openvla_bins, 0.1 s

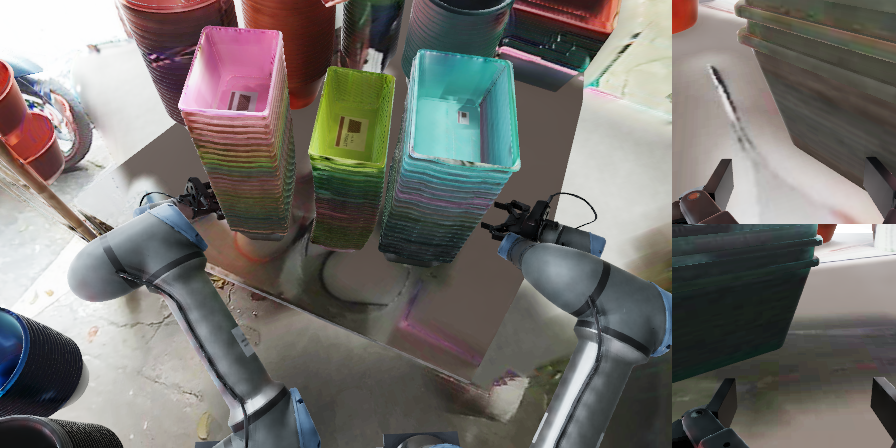R 479 -32 1281, -75 -33 57, 60 -70 39, 88. L -329 -96 1341, 71 -28 65, 61 70 -37, 87. Camera 1188, 2 -47 -88

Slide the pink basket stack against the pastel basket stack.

128 128 128 128 128 128 255 129 127 127 128 128 128 254
